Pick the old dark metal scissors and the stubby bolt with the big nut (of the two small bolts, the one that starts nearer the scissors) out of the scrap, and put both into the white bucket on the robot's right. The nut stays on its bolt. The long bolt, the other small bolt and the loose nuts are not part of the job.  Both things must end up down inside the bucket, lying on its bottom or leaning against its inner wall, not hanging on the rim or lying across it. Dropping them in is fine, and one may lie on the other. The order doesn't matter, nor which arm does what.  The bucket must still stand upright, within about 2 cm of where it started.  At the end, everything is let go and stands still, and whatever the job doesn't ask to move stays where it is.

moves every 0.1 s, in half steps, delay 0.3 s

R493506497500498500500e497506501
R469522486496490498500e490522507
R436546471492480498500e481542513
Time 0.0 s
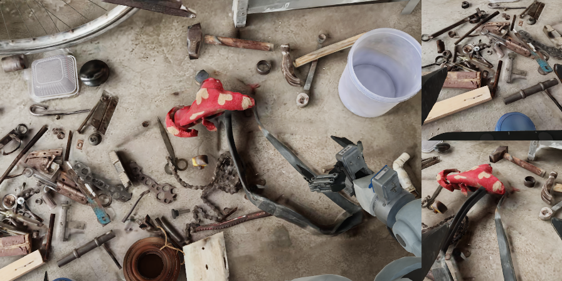C575 R551779322449558564579501562102e627690205 L400778257485556581599502517101e449697122

R406564459490472498500e472562522
R384580447486464496500e461578533
R360586436485456493500e451588546
R349586431486452492500e442594559
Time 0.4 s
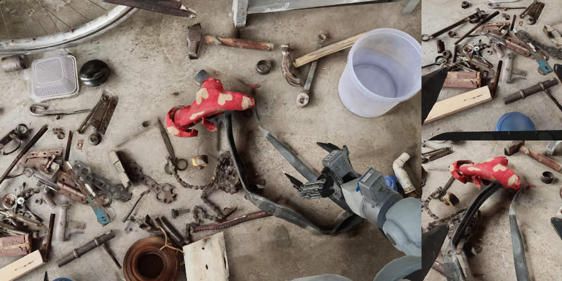C575 R542785317444561556572502570102e625696207 L400778257485556581599502517101e449697122

R343584426485446489500e433594570
R349578426488442483500e424590584
R360566436492442479500e419580595
R378554449496444476500e417568600
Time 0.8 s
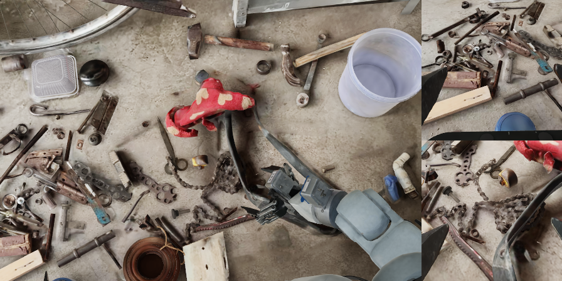C575 R510806300434571523540507592102e612715219 L400778257485556581599502517101e449697122

R400544468501448474500e415554604
R424536489507454470500e418540603
R445524505510460469500e423526597
R458514520511468472500e431516587
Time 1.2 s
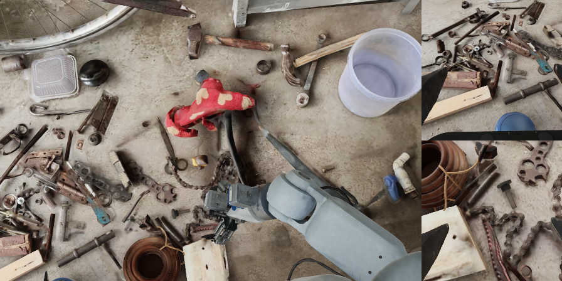C575 R488817289442582497505507600102e598728235 L400778257485556581599502517101e449697122

R471508529513476477500e443506573
R483504527511482481500e458502553
R493502516508490488500e474500532
R494500508e492500514
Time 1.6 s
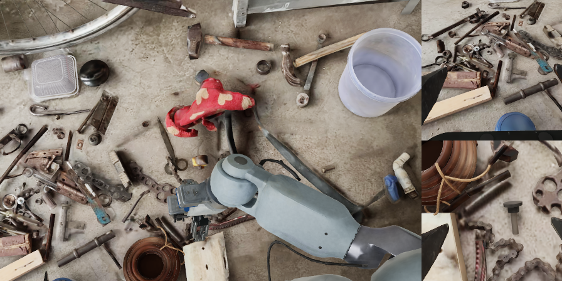C575 R478822290463592490479502598102e583734253 L400778257485556581599502517101e449697122

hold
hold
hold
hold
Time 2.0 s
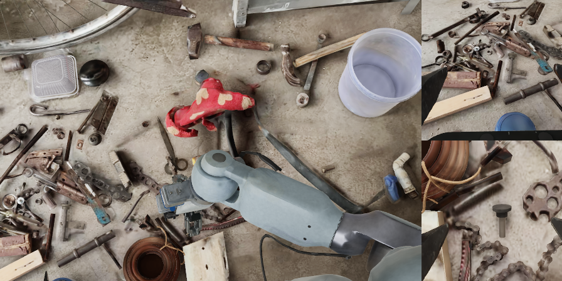C575 R476822293470595492473499596102e578734260 L400778257485556581599502517101e449697122

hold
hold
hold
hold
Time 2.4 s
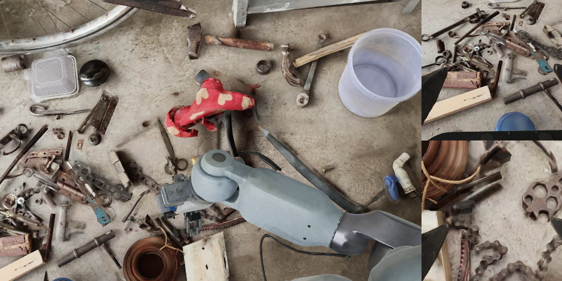C575 R476822293470595492473499596102e578734260 L400778257485556581599502517101e449697122

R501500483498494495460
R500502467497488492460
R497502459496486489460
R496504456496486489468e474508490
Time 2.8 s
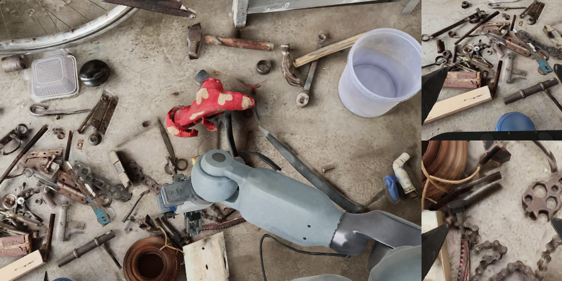C575 R476823292472596492472500596092e577734260 L400778257485556581599502517101e449697122

R492508459498486490480e468512483
R494514455495486491491
R499524469495488491500
R496526485498492495500
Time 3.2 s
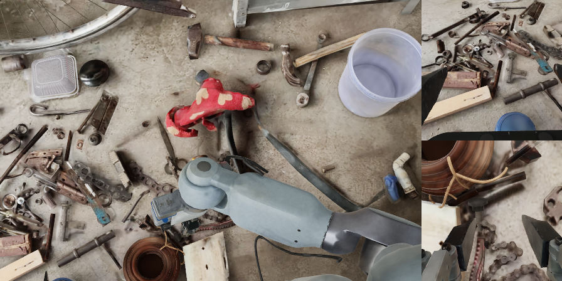C575 R476824284480597488462504593042e574734261 L400778257485556581599502517101e449697122

R497524492499496497500
R499514493e485506484
R497510497e486506483
R495512491
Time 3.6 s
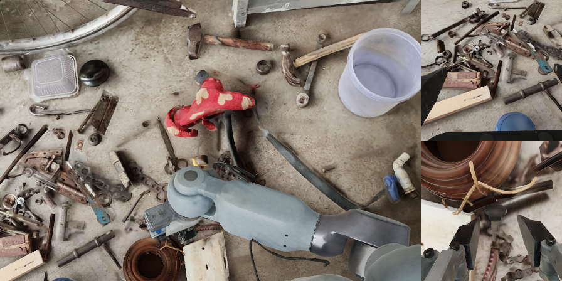C575 R476828280485598485458507590041e570735261 L400778257485556581599502517101e449697122

R498516495
R498516495
R498514495
R498510495
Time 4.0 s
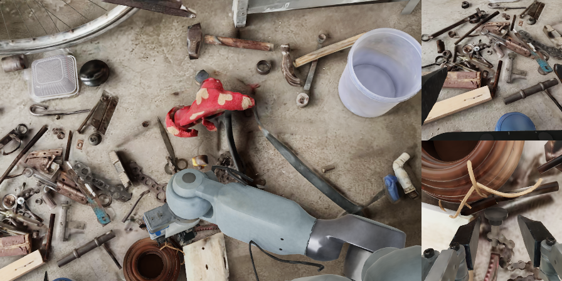C575 R476830280486598485457507590041e568736259 L400778257485556581599502517101e449697122

R498506495
R496502494
R496500494
R497498497
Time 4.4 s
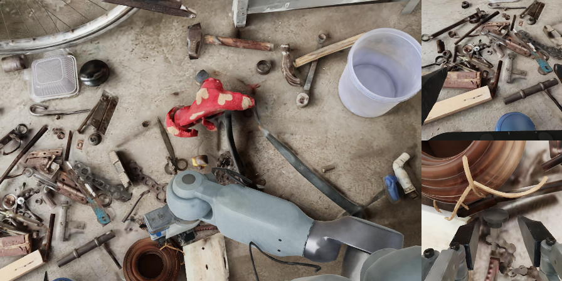C575 R476833280486598485457507590041e567736258 L400778257485556581599502517101e449697122

R497498497
R497500497
R497500497
R497498497
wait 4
R495500496498498499494
R492500494500498500494
R495500498
hold
hold
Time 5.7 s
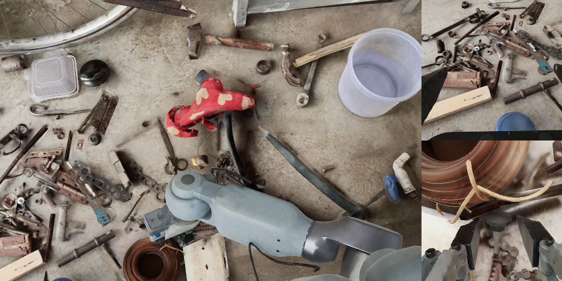C575 R475833279486598484457508590038e567736258 L400778257485556581599502517101e449697122

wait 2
R502500501500500500465
R502500501500500500465
R502500501500500500478
R500500500500500500478
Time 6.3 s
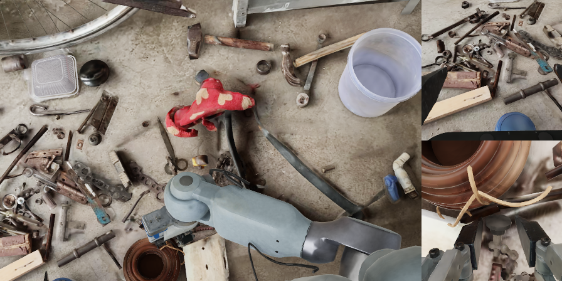C575 R474833278486598485456508590024e566736258 L400778257485556581599502517101e449697122

R500500500500500500477
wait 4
R503478503
R506454505
R513428515
R516410523
R522420530502512510490
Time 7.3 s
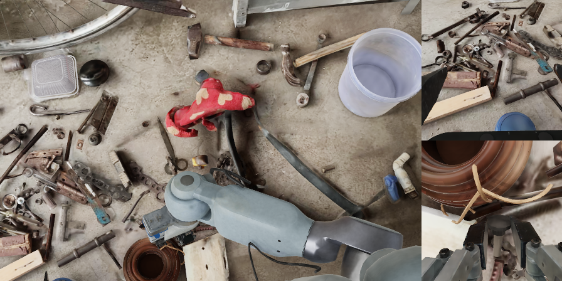C575 R476830278486598484456509590024e568736259 L400778257485556581599502517101e449697122

R522438530503522517490
R542446533502530519490
R551438543503532521490
R557436548503532521490
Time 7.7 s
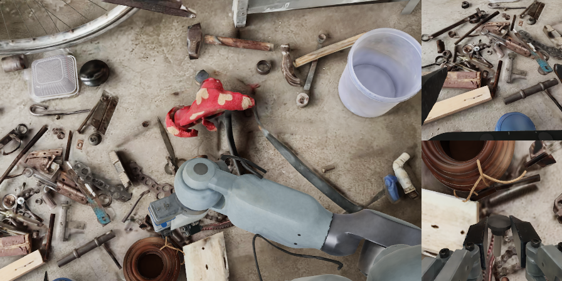C575 R480815282482597485461506592024e576734259 L400778257485556581599502517101e449697122

R555436547503532521490e550486411
R555436547504532524490e532488400
R556436546503532523490
R560438547503532521490
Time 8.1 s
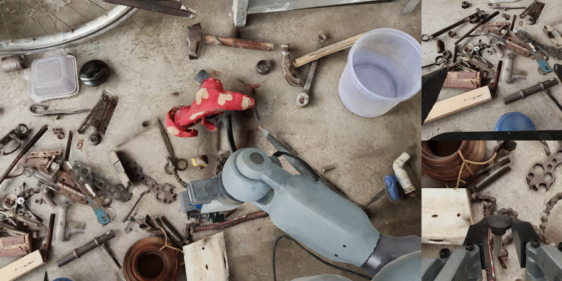C575 R490804291465593493482501598024e590732245 L400778257485556581599502517101e449697122

R560436552503532521490e507484417
R560438547503534521490e495486419
R560438547503534521490
R562440546504532520490
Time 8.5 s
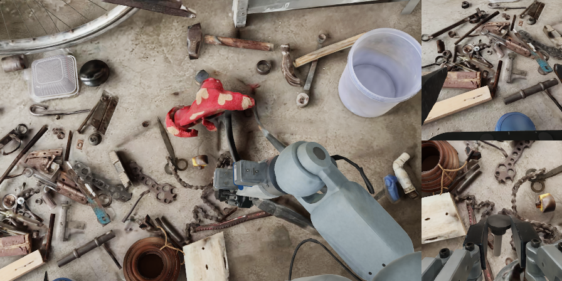C575 R501791300450586505505498600024e596729228 L400778257485556581599502517101e449697122

R561438550504532520490
R556442546502530519490
R555446543502528519490
R533470524502516510490e502490481
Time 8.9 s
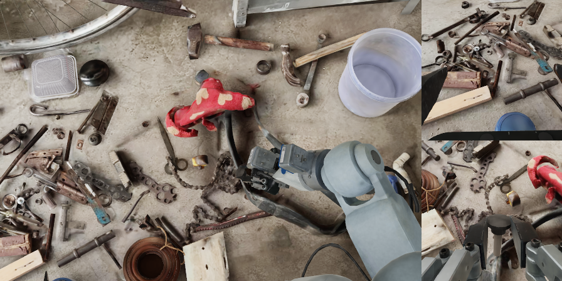C575 R513778310440577519528499596024e595726214 L400778257485556581599502517101e449697122

R514492508e511492494
hold
hold
hold
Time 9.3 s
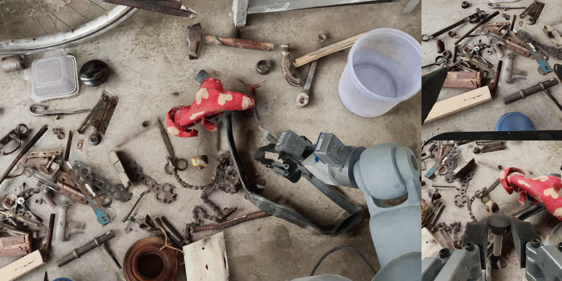C575 R521770316436571530543500590024e592725207 L400778257485556581599502517101e449697122

R511502520503506499490e497502503
R549510575509522495490e492510514
R607516641517542492490e485520533
R663514687521558488490e481526546
R706508698524568487490e478528558
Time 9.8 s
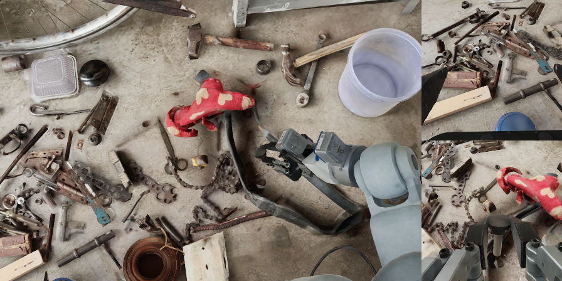C575 R523770320438571533546498589024e592725209 L400778257485556581599502517101e449697122

R735498684524572487490e478528563
R745496647519572487490e478524563
R726492608516564490490e479520556
R680494567511550494490e484514545
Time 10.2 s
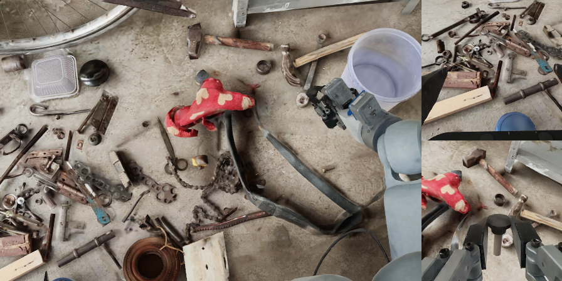C575 R558771357466567566577480560024e589730218 L400778257485556581599502517101e449697122

R612498534505532498490e489508528
R545502512502514501490e494504513
R509502504
hold
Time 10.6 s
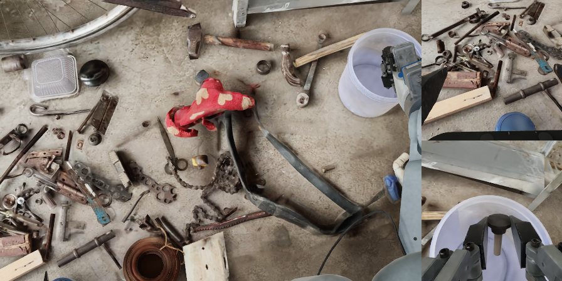C575 R602769378503560580593469520024e585733228 L400778257485556581599502517101e449697122

hold
hold
hold
hold
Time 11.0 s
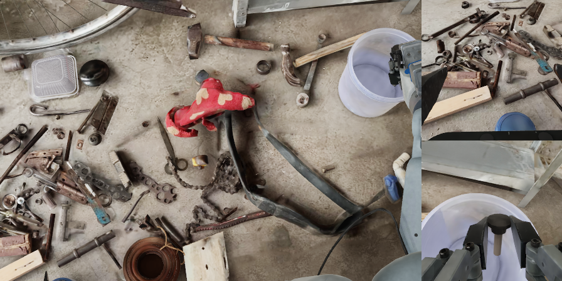C575 R603770378504560580594470518024e585734229 L400778257485556581599502517101e449697122

hold
hold
R500500500500500500519
R500500500500500500519
R500500500500500500516
R500500500500500500505
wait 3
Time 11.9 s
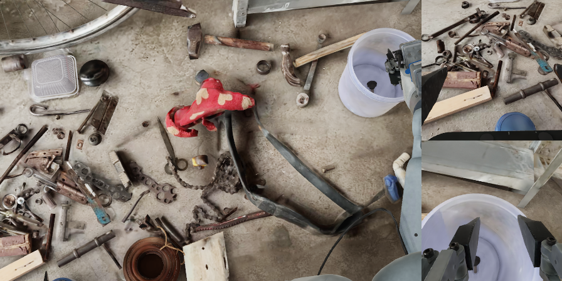C575 R603770378504560580594470518041e585734229 L400778257485556581599502517101e449697122

hold
hold
hold
hold
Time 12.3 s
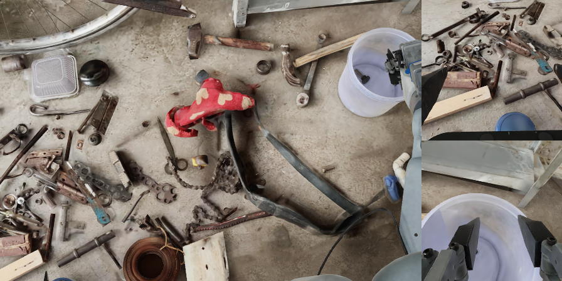C575 R603770378504560580594470518041e585734229 L400778257485556581599502517101e449697122

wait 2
R491502505e502500501
R466504513503498503500e498502505
R425512525504494511500e494504513
R388518534504492515500e491506520
R355526537502492519500e488506525
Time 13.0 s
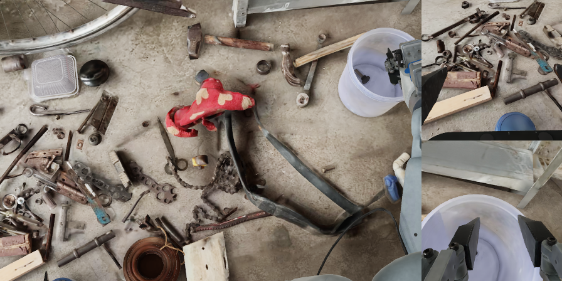C575 R602769379504559581594470517041e584734229 L400778257485556581599502517101e449697122

R328530535501492522500e484508530
R306536525498492523500e482508534
R290542512495492524500e480506535
R281548492489492524500e478506538
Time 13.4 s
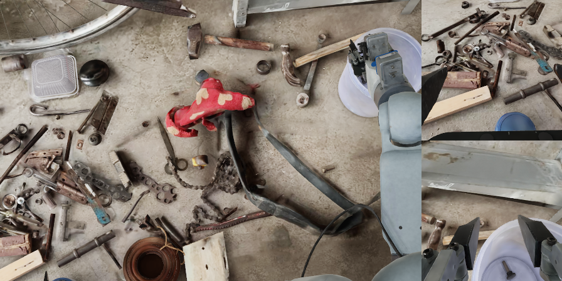C575 R578773386494556583596481520041e582735233 L400778257485556581599502517101e449697122

R280554472485490519500e476506542
R283560451482490516500e478504543
R293570427477490512500e478502543
R310574406474490504500e476502544
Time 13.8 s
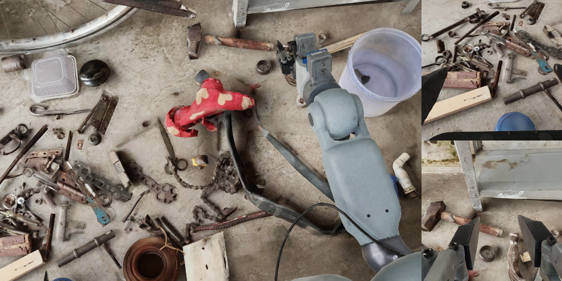C575 R536781388481557580597500524041e578736241 L400778257485556581599502517101e449697122

R334576391473488496500e476500542
R359576380475488493500e479498541
R392576376475488487500e481498537
R420572377478488481500e482496536
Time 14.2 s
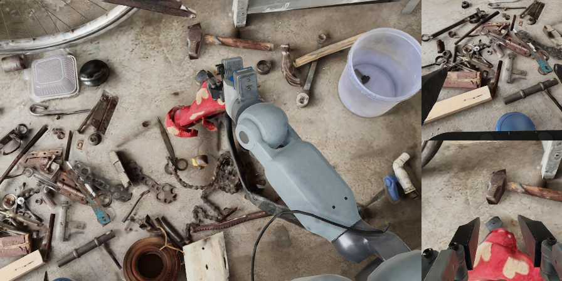C575 R492796370472570566595512528041e573737251 L400778257485556581599502517101e449697122

R443564388481488480500e482496534
R462554401484488482500e486496526
R481542421488490483500e488496521
R492532441491492485500e493496516
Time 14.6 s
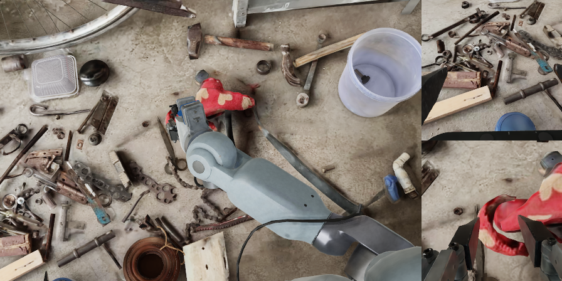C575 R476810348476582552595508532041e569736257 L400778257485556581599502517101e449697122

R495518467495496491500e495498511
R498508486e498500504
R500502496
hold
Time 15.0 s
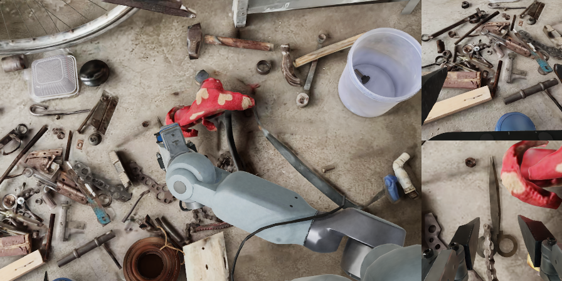C575 R472817333482588544593501536041e567735261 L400778257485556581599502517101e449697122

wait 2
R500506500501498498493
R498512504501498498493
R498512505500500500495e506488536
R499512506e508484545
R503512512
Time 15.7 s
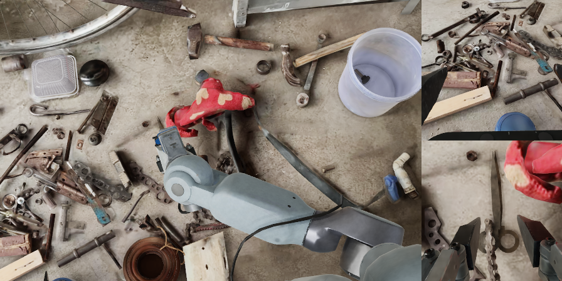C575 R472819332483588543593500537038e567735263 L400778257485556581599502517101e449697122

R501512507
R500512504e501488531
R498514505e500484538
R503512512
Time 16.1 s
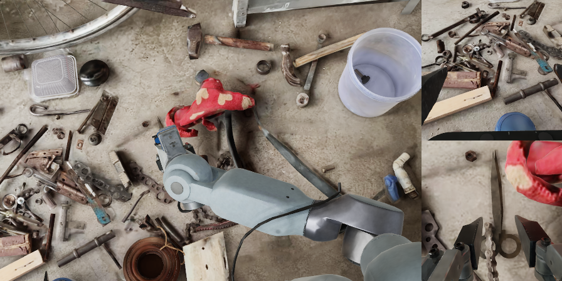C575 R472821333483588544593500537035e567733268 L400778257485556581599502517101e449697122

R501512507
R500514504
R498512505e496488527
R499512506e496486533
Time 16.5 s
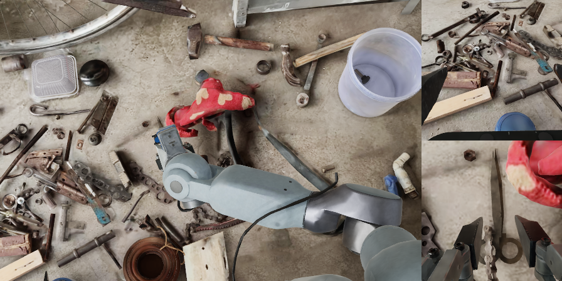C575 R471823335483588544593500537035e567731273 L400778257485556581599502517101e449697122

R501510512499498497500
R502512505
R499512506
R498514504
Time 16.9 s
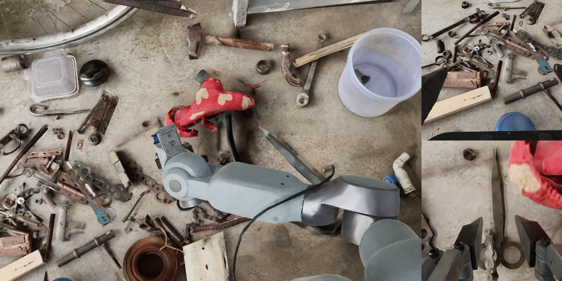C575 R471826336483589543593500537035e566730277 L400778257485556581599502517101e449697122

R499512506
R499514506e493490519
R499514506e493490521
R502512505
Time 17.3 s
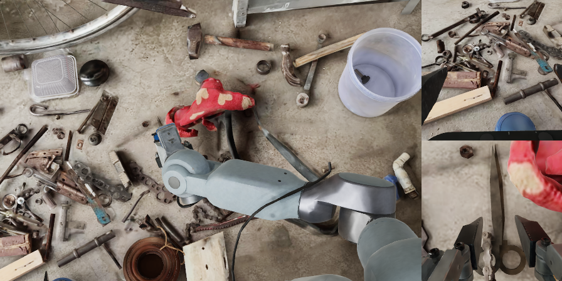C575 R470828336483589542593500537035e565730278 L400778257485556581599502517101e449697122

R505514504
R502516501
R499512502
R499510502
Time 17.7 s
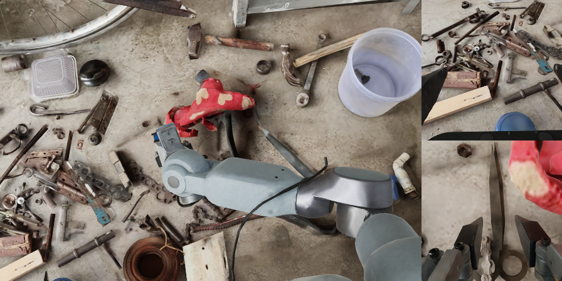C575 R470831337483589542593500537035e564729280 L400778257485556581599502517101e449697122

R500512500
R500500500
R500500500500500500500
hold
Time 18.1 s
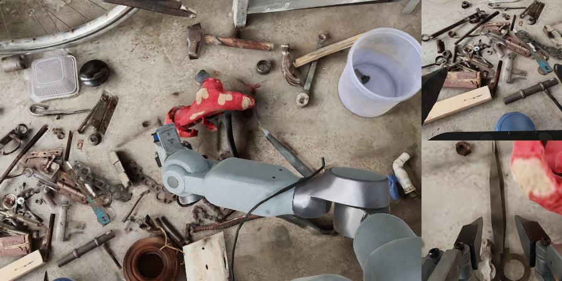C575 R469832338483589543593500537035e563729280 L400778257485556581599502517101e449697122

hold
hold
R500500500
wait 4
R504488491485496493538
R507476484473492488538
R508470488471492487527
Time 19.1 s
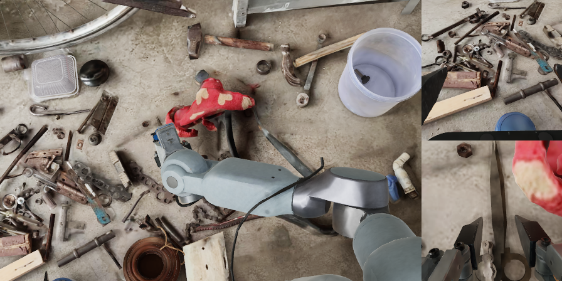C575 R469832338483589543593500537035e562728281 L400778257485556581599502517101e449697122

R503472488471494487509e478468554
R502482481471494487500e472464556
R509488491478492486500
R510498492483494490500
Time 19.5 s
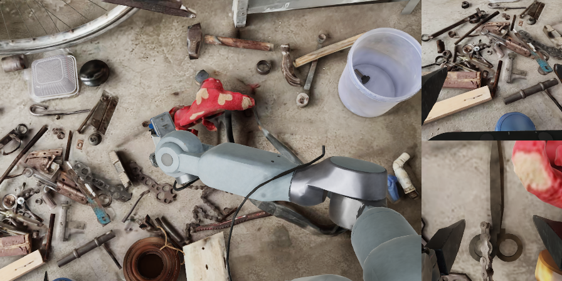C575 R471829333489597524591500541072e560726285 L400778257485556581599502517101e449697122

R505500489487496494500e483466543
R509500495490496493500
R511502496491496491500
R509502491488496492500
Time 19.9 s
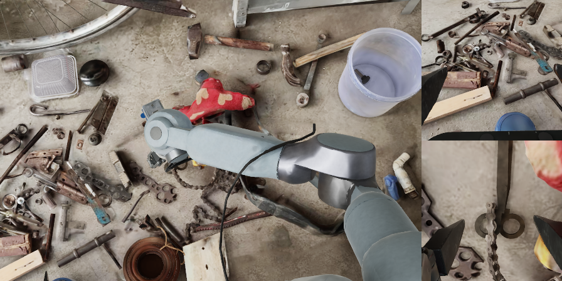C575 R472828328496600505589501546073e554719295 L400778257485556581599502517101e449697122

R504500491488496492500e467446549
R505500502495496496500
R506500511
R504502502
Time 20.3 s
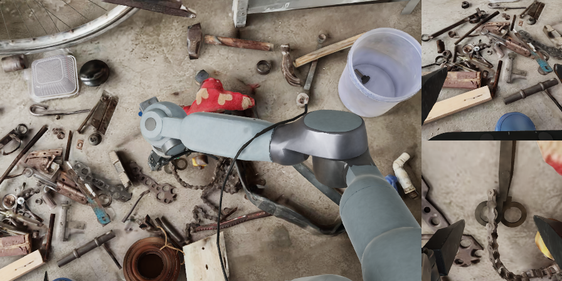C575 R473828325501600497588501547073e551713302 L400778257485556581599502517101e449697122

hold
hold
hold
R501504498
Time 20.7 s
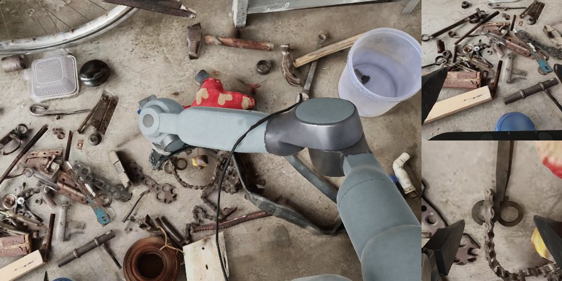C575 R474828326502600496587500549073e549709305 L400778257485556581599502517101e449697122

R502510496500502500500
R502512495
R502514496e484480515
R501514498500502500500e483476518
R506510507
R503510503
